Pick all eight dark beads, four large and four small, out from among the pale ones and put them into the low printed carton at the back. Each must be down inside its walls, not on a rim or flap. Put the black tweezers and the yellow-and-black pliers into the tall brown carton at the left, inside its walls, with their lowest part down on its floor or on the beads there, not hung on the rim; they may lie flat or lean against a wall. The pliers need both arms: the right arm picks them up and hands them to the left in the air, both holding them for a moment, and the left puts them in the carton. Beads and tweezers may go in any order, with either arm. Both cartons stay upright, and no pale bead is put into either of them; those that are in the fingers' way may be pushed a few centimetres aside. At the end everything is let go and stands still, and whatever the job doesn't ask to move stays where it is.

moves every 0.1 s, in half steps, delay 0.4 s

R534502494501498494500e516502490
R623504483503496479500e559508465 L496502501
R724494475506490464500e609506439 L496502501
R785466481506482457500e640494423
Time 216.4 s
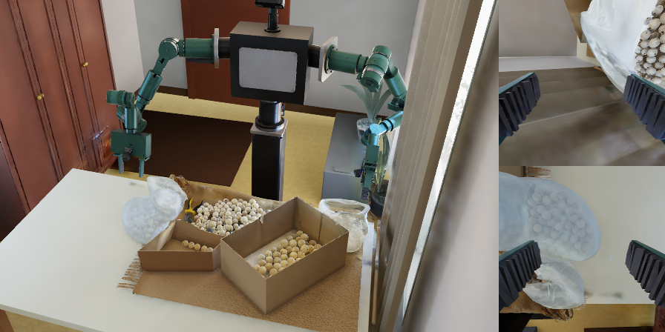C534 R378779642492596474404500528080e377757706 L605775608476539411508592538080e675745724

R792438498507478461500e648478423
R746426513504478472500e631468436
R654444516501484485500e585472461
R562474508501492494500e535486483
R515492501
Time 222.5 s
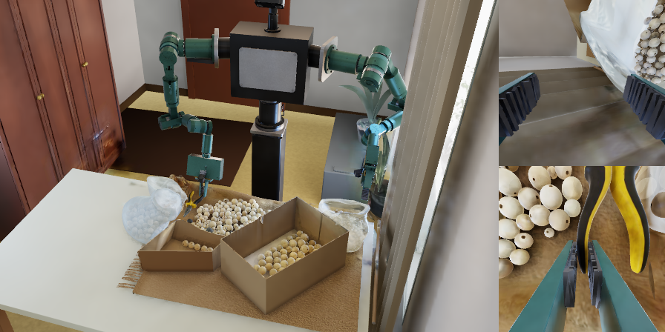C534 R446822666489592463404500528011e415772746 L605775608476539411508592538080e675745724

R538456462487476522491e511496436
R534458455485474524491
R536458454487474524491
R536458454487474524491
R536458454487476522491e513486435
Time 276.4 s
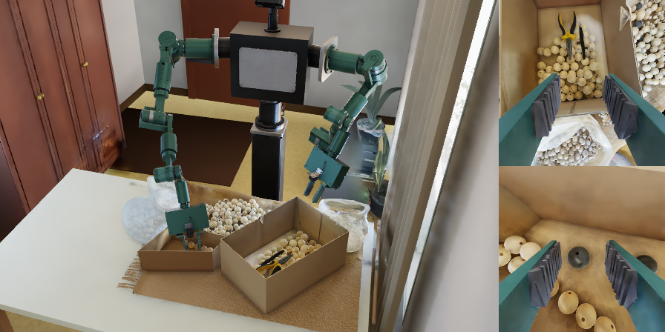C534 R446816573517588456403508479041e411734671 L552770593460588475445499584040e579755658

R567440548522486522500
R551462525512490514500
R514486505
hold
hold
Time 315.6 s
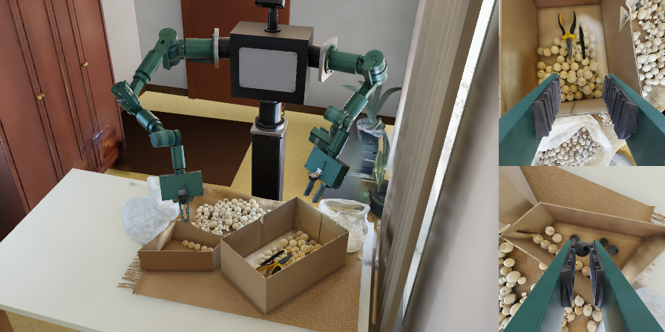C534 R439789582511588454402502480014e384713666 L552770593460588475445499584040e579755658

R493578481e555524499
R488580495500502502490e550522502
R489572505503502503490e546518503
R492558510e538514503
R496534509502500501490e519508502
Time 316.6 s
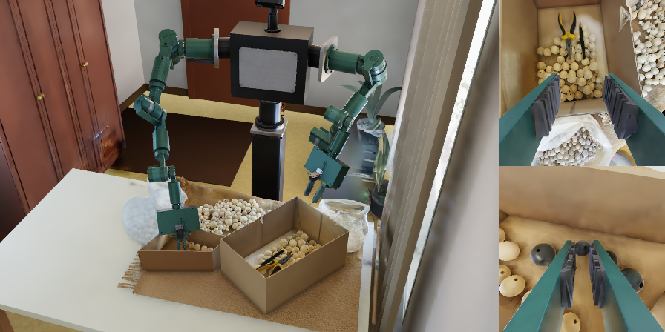C534 R436819572510589455402502481014e406723666 L552770593460588475445499584040e579755658

R500500500498500500514
R500500500500500500511
R500500500500500500507
hold
hold
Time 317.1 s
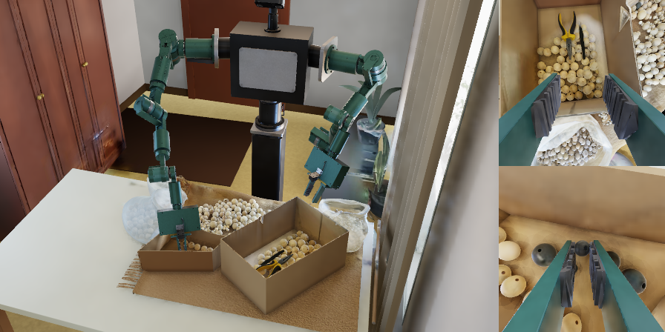C534 R436819572510589455402501480015e406723666 L552770593460588475445499584040e579755658

hold
R495454515
R491410531
R484404543500496502516
R488408546500496502516
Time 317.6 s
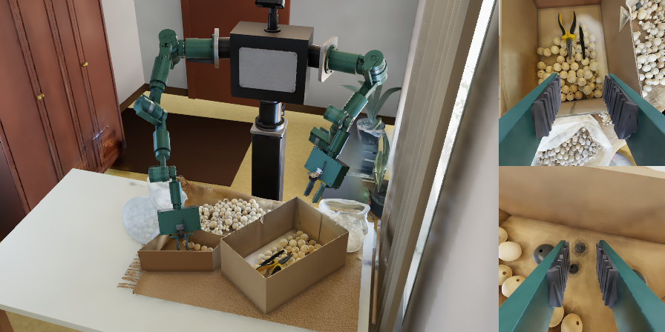C534 R436819572510589455402501480025e404723666 L552770593460588475445499584040e579755658

R504432544503482505509
R515456546508468506500
R524466548510464506500
R526468547508464506500
R515480527496438519500
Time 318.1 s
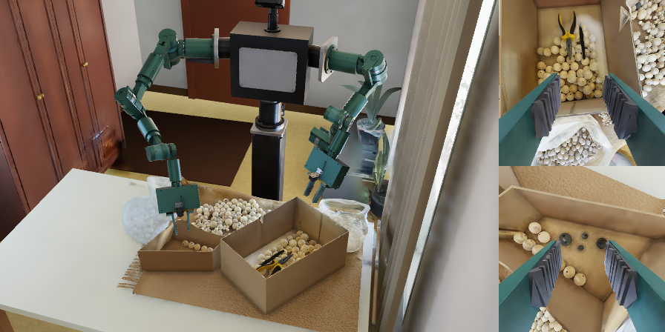C534 R436798581512589455403501477040e385718668 L552770593460588475445499584040e579755658

R502496508485412532500
R498500500489448521500
R500500500497490505500
hold
hold
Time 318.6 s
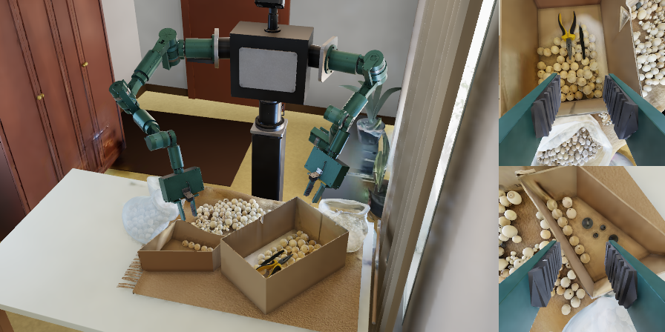C534 R441791591518592465426490434040e380712667 L552770593460588475445499584040e579755658

hold
R513512511504496499500e508502498
R545542534511482502500e531506491
R582574560515466505500e560510484
R606592581520454506500e584514480
R612596588518450506500e601514482
R608586581514450505500e606510487
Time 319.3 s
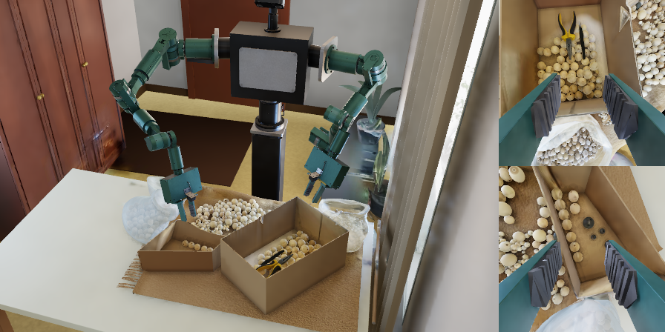C534 R443793592519593467438485423040e382712667 L552770593460588475445499584040e579755658

R598568565508450506500e607506491
R583548544501458506500e598502497
R564530526499468502500e576500500
R538516511499480502500e546498501
R515506505499494502500e519500502
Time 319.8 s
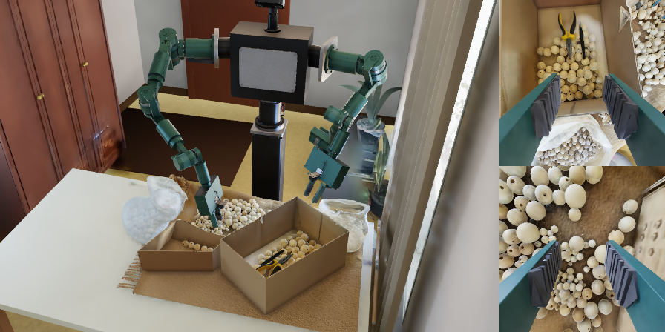C534 R468816612522597490478495403040e403714663 L552770593460588475445499584040e579755658

R503502503
hold
hold
hold
hold
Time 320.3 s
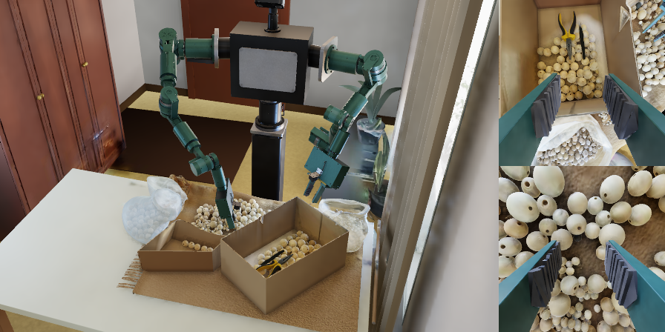C534 R480822617521598494498494400040e419715662 L552770593460588475445499584040e579755658

R502504500500500500466
R502508501500500500466
R502508501500500500475
R502508501500500500486
R502514501
R500520500
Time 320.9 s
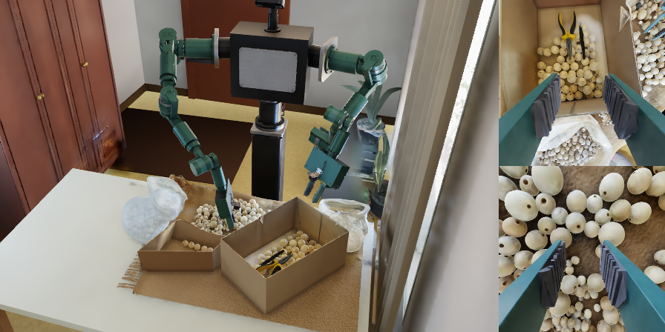C534 R480822617521598494498494400032e418715662 L552770593460588475445499584040e579755658

R500520500
R502520501
R502512501
R502504501
R495504505
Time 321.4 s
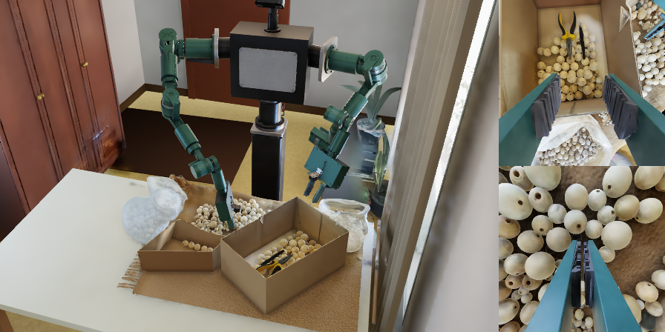C534 R480826617521598493498494400004e420717664 L552770593460588475445499584040e579755658

R486506512
R489504507
R489502505
R490502509
R491502506
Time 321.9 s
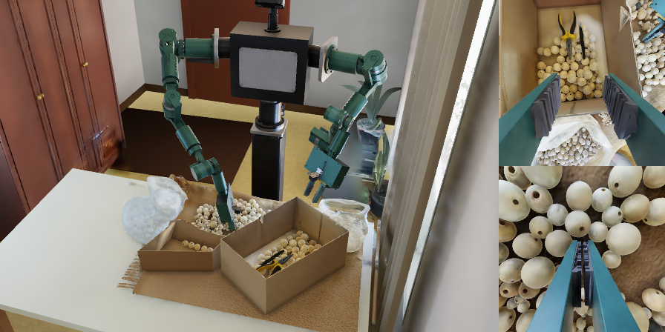C534 R480828618521597493498494400004e421719664 L552770593460588475445499584040e579755658

R496502501
R506500499
R512502497
R512502499
R512500497
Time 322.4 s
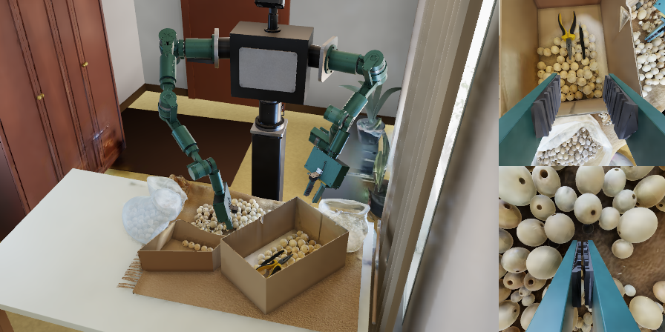C534 R477829620521598494498494400003e417719664 L552770593460588475445499584040e579755658

R511500495
R511500495
R508500498
R506500499
R506500499
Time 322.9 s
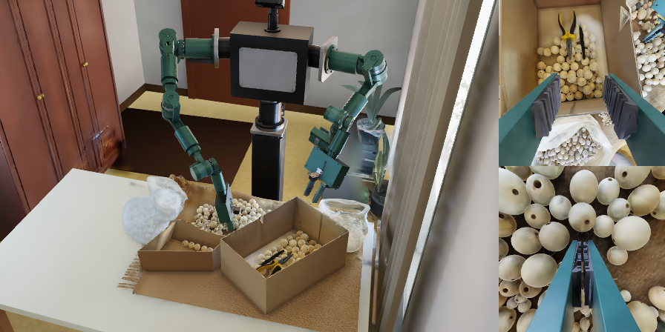C534 R479829618521598493498493400003e420719664 L552770593460588475445499584040e579755658

R508500498
R508500498
R506500499
hold
hold
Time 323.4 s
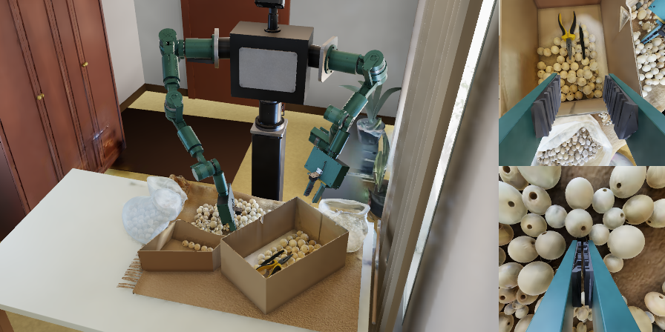C534 R481829617521598493498493400003e423719665 L552770593460588475445499584040e579755658

hold
hold
R500500500500500500516
R500500500500500500516
R502500500500500498509
hold
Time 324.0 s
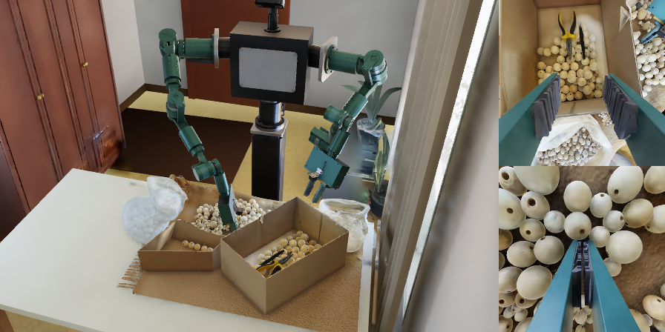C534 R482829617521598493498493400003e425719665 L552770593460588475445499584040e579755658

hold
hold
R500502500
R500504500
R500506500
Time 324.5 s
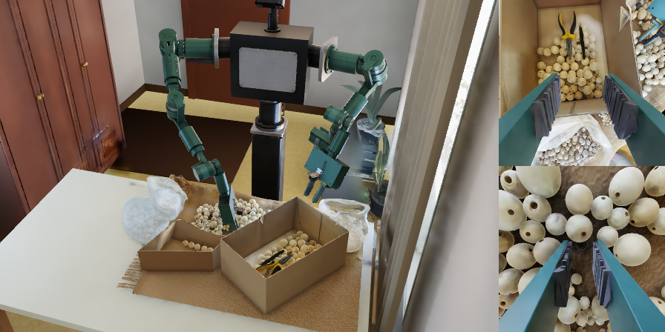C534 R483829617522597493498493400019e425720665 L552770593460588475445499584040e579755658

R500506500
hold
R500504500
R500504500
R502506500
R501506498
R500504500
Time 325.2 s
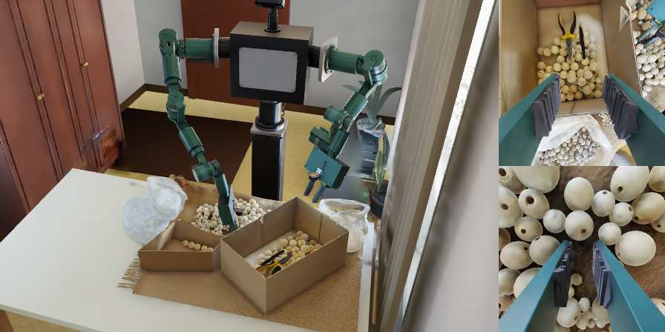C534 R482830617522597493498493400019e425720666 L552770593460588475445499584040e579755658

R498504500
hold
hold
hold
hold
